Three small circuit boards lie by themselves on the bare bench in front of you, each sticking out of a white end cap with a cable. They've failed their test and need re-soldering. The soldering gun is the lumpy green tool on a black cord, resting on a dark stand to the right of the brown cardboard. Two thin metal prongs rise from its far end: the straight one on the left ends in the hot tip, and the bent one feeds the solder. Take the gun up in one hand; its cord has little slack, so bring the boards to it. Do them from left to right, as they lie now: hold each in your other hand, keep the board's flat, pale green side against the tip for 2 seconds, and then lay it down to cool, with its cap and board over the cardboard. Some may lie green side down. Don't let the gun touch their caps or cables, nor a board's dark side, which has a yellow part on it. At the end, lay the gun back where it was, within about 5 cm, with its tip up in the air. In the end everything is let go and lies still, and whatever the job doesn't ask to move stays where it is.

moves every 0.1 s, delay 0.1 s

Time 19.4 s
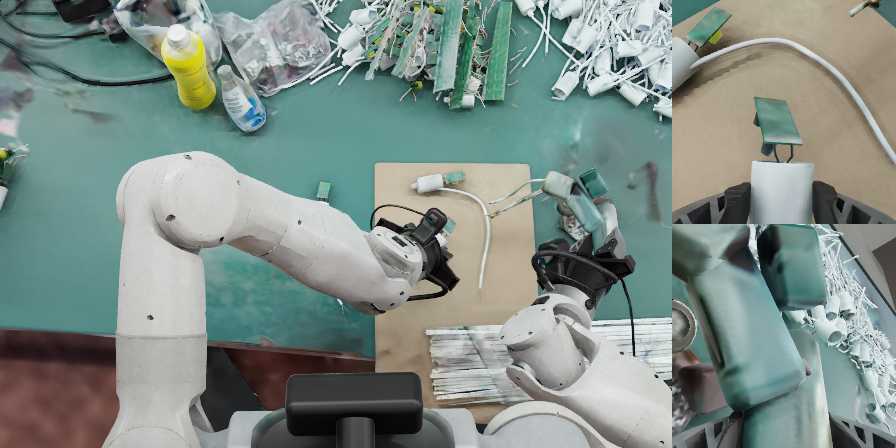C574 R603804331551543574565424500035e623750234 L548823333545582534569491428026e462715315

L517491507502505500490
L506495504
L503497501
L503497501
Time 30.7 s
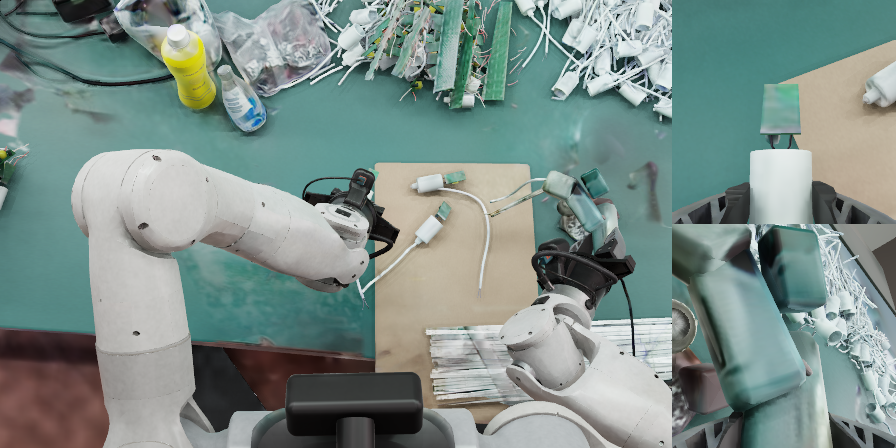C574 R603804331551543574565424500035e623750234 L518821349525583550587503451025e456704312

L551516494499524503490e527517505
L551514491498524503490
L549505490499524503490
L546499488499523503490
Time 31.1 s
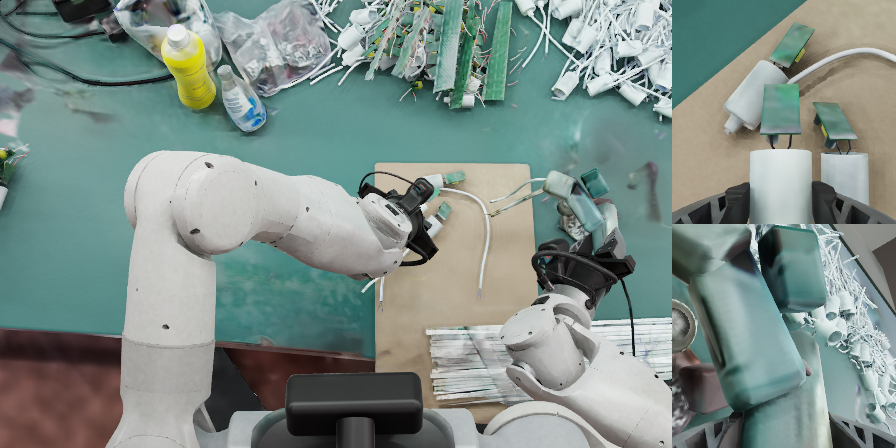C574 R603804331551543574565424500035e623750234 L538825345536585537564506423025e466708313

L536494490500517502490
L526490493501512502490
L513494495500507501490
L506497498e498502501
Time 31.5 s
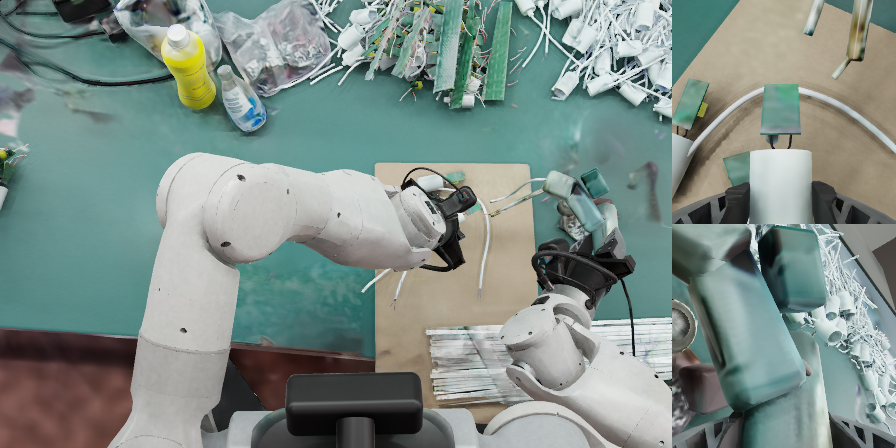C574 R603804331551543574565424500035e623750234 L549823342541586529548507413025e472708311

Le497503502
hold
hold
hold
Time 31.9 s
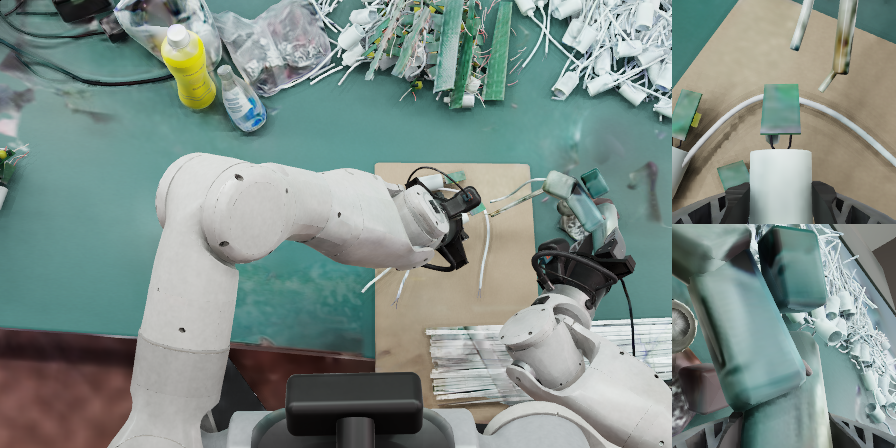C574 R603804331551543574565424500035e623750234 L549823342541587529548507412025e472707311

L502497492
L503492486
L505489488
L505488495
L503490499
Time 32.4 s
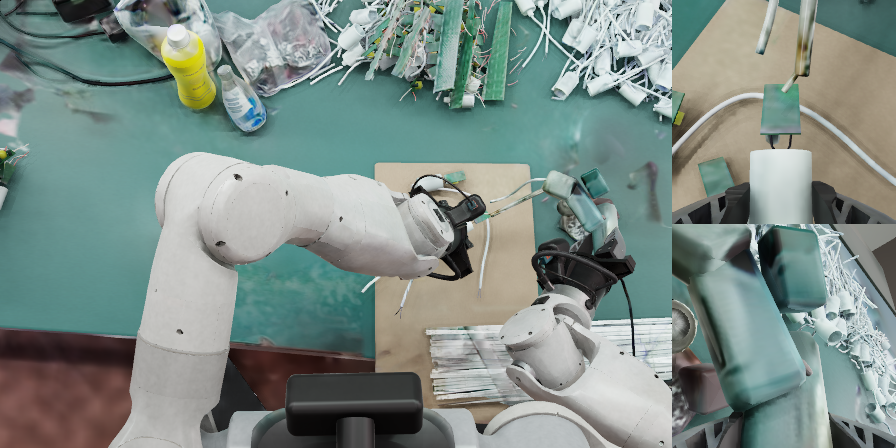C574 R603804331551543574565424500035e623750234 L551819338541587529548507412025e472706311

L502492500e493501502
L501496501e493503503
hold
hold
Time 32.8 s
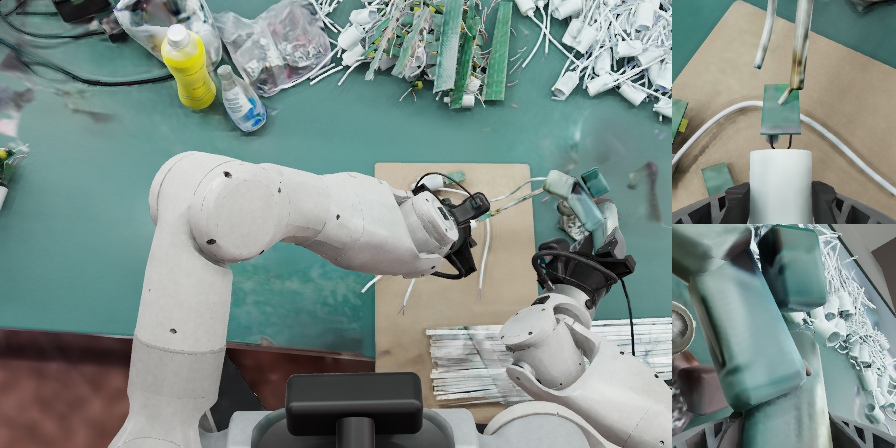C574 R603803331551543574565424499035e623750234 L551818338541587529548507412025e471706311

hold
hold
hold
hold
hold
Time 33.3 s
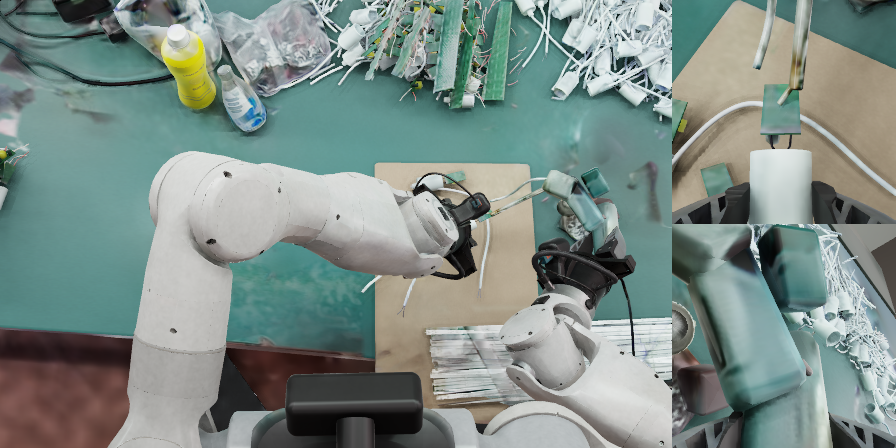C574 R603803331551543574565424499035e623750234 L551818338541587529548507412025e471706311

hold
hold
hold
hold
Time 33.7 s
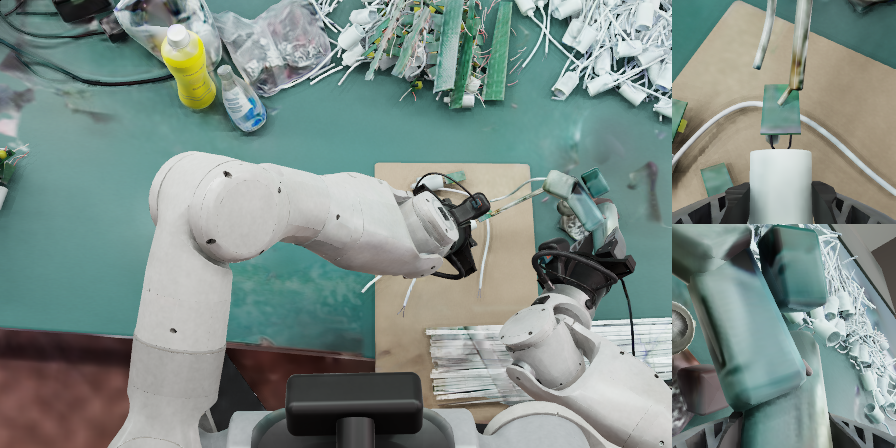C574 R603803331551543574565424499035e623750234 L551818338541587529548507412025e471706311

hold
hold
hold
hold
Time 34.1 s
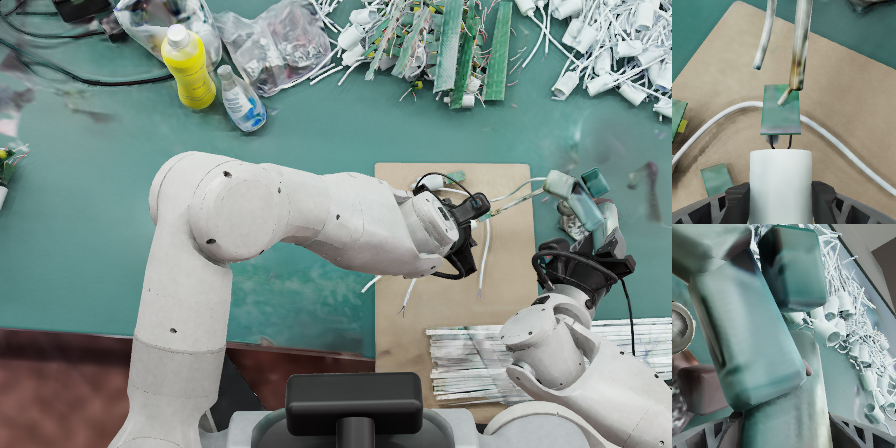C574 R603803331551543574565424499035e623750234 L551818338541587529548507412025e471706311

hold
hold
hold
hold
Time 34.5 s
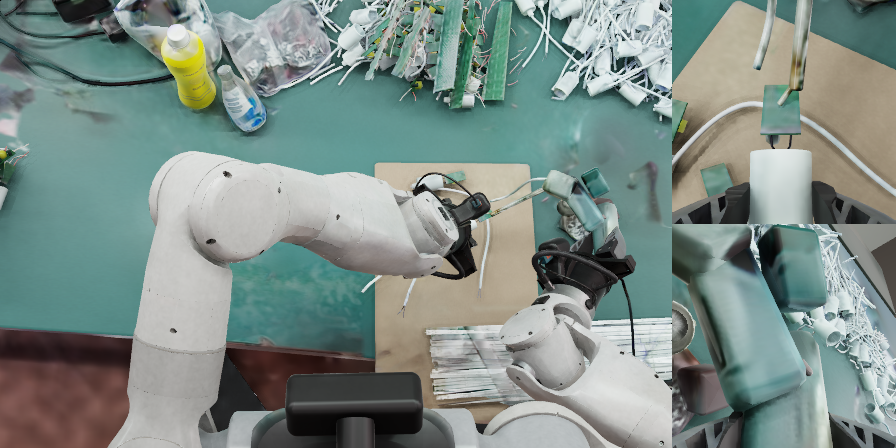C574 R603803331551543574565424499035e623750234 L551818338541587529548507412025e471706311

hold
hold
hold
hold
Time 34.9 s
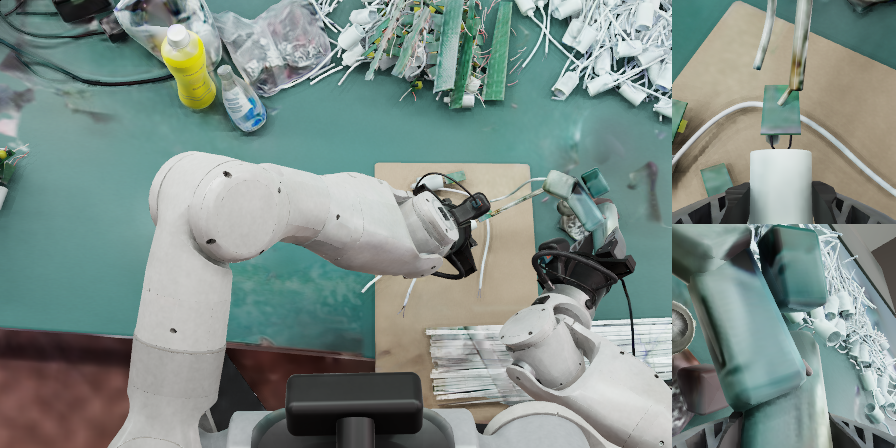C574 R603803331551543574565424499035e623750234 L551818338541587529548507412025e471706311

hold
L494506497
L489513494500499499490
R501502499502503505490 L484518489500498498490
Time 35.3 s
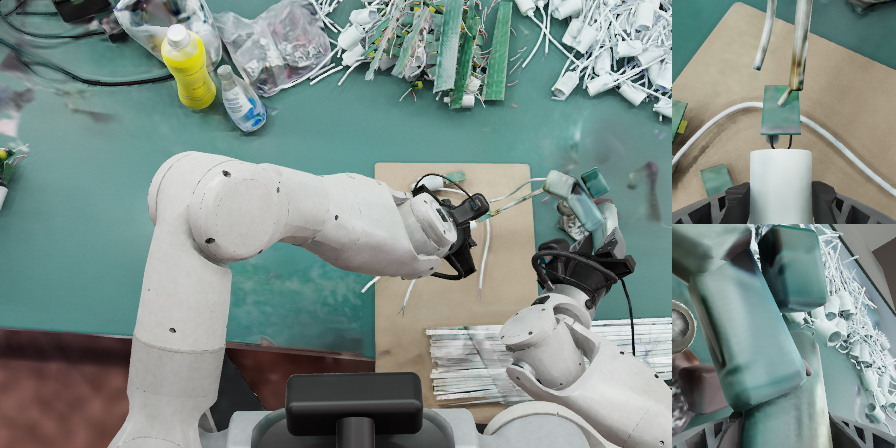C574 R602804331551544574565424500035e622750233 L550819338542585530548507413025e470707312

R503503498504507511490 L482520484499497498490
R504506497504510515490 L482519481498496498490
R504507496504512518490 L484518481498496498490
R505507496505512519490 L485518482499497498490
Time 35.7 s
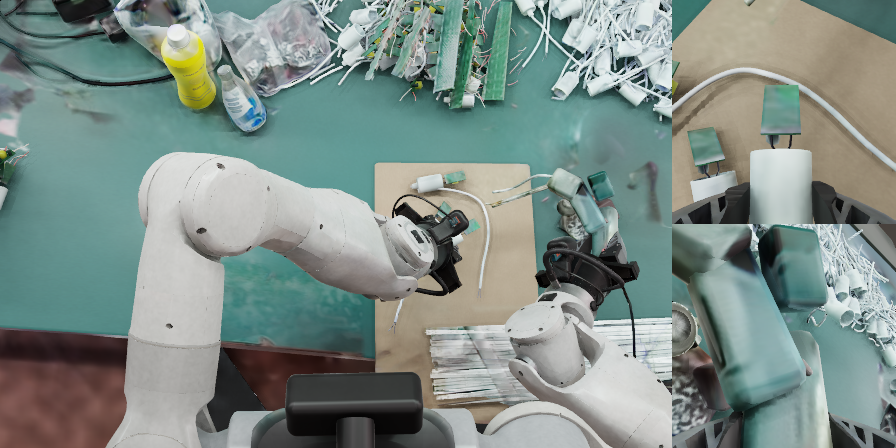C574 R603807330550551570578439488035e620754229 L545824332545583532553504415025e467710313

R505506496505512518490 L487518483499497498490
R505510494504513518490e482523477 L488517485499498498490e505505501
R504509495504513519490e480524477 L490516487499498499490e508504500
R505509496505513520490 L491515489499499500490
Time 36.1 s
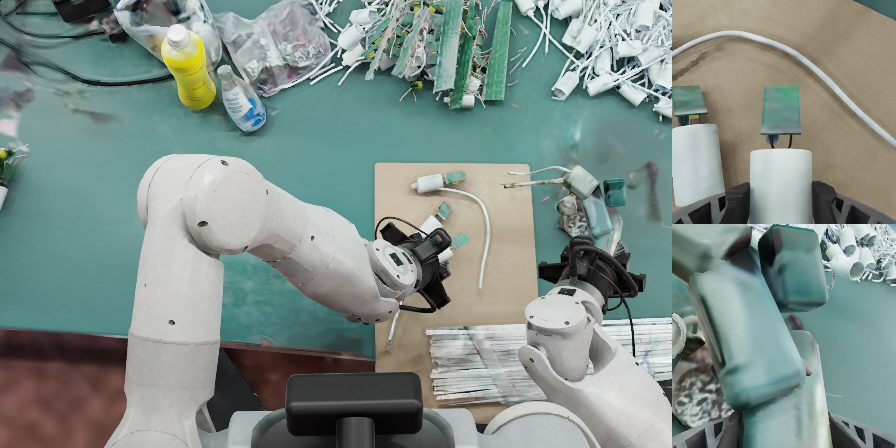C574 R604810328547559566588463471035e615761221 L542829328548581534557501418025e467713314

R506510496505513519490 L493514490
R506513494504513518490 L494513492
R505514495504513519490 L496512493499500501490
R505518496504513519490 L497510495e511501498
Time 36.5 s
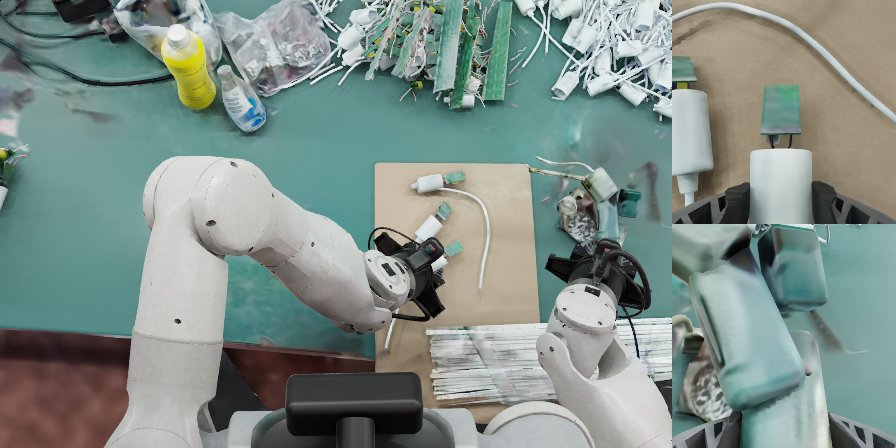C574 R605814327540567563588490454035e608768215 L541833326549580534558500418025e468715314

R506521496505513519490 L496509496e512499498
R505532496503509513490 L496507498
R504541496501506508490 L496506499
R502538496500503504490 L497505497500500501517
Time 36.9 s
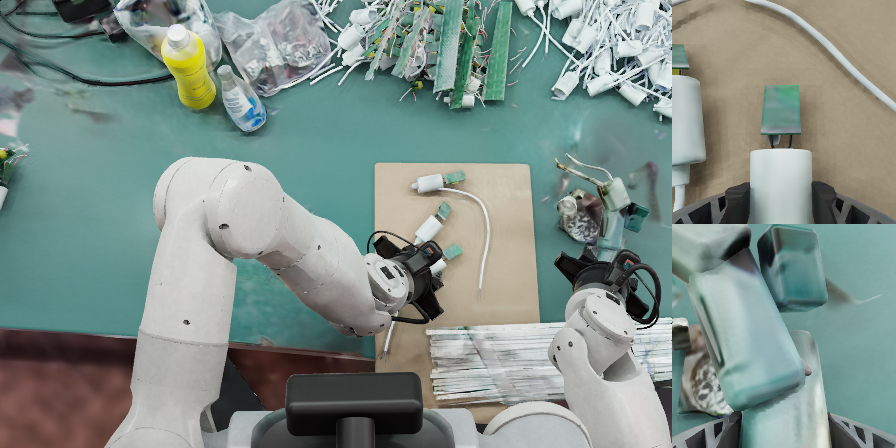C574 R606827326534571561582509444035e602772211 L541835326549580534558500418025e470715314

R502527499 L497505496499500501517
R501519500e494507501 L497504496499500501514
R501513500e494507501 L497504497
R501509500 L497504497e507497498
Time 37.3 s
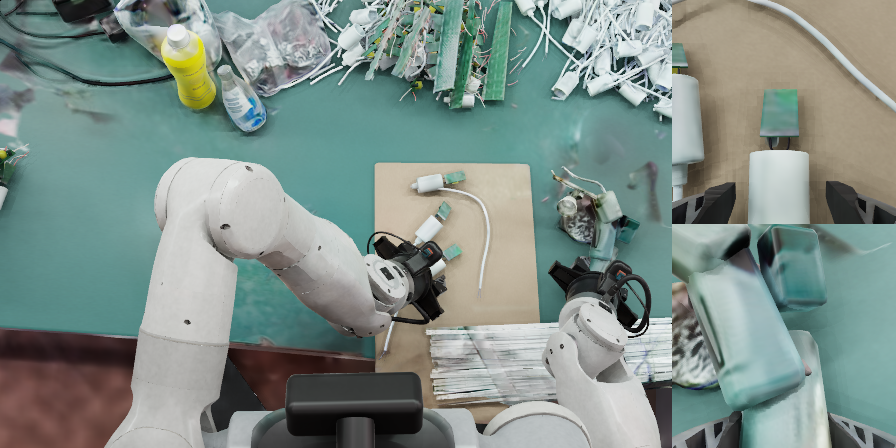C574 R606835326534571561582510443035e600774211 L541835326549580534558500419041e471716314

R501507500 L497503497e507497498
R501503500500501500521 L498501499
R501501500500501500521 L498501499
R500501500500500500517
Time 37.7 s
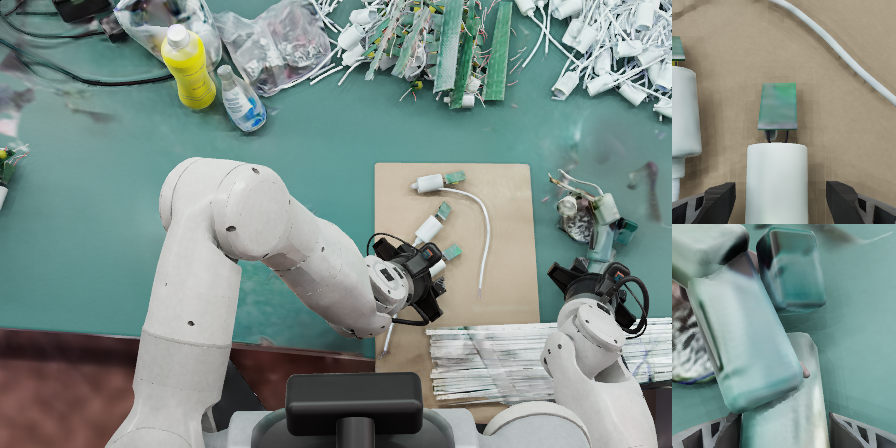C574 R607836326534571561581510443053e600775211 L541836325548581534558500419041e472715314

hold
R500502499
R501502499
hold
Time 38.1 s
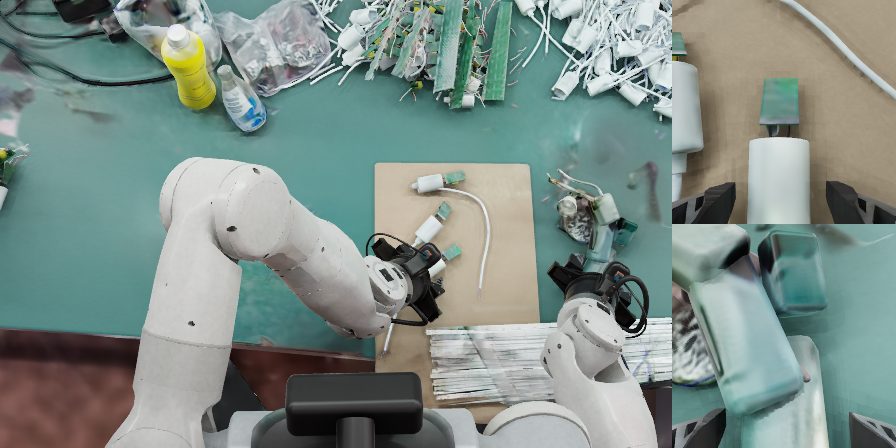C574 R607837326534571561581510443054e600774210 L540836325548581534558500419041e471713313

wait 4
R495487490 L491485495
R491474481 L483470489
R494461483 L476457492
R499454487 L474451494
R503459495 L479459498
